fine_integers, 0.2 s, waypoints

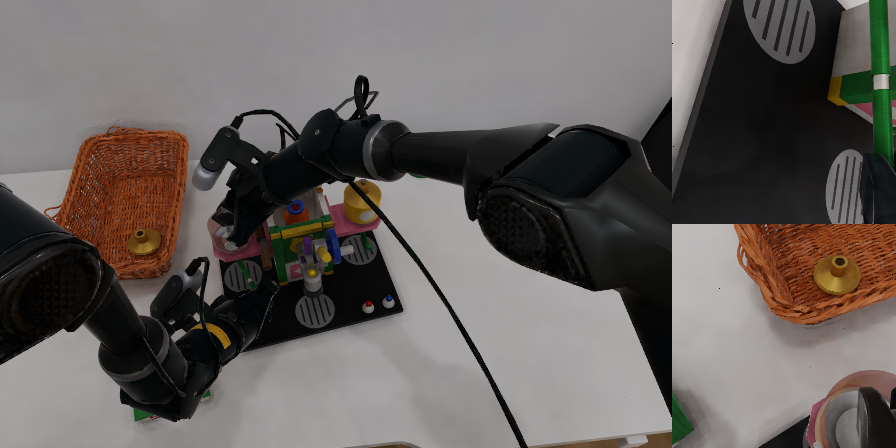R 432 103 176, 21 67 -71, 95 -31 -1, 6. L 345 67 75, 70 -33 -64, 31 -67 68, 8. Camera 8 -5 695, 60 -7 -80, -11 -99 0
43228,10266,17616,-20696,-14911,-8406,632,34491,6693,7536,22867,7549,8184,773

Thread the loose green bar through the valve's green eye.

43230,10267,17615,-20724,-14891,-8411,0,34557,6516,7533,22852,7558,8172,0
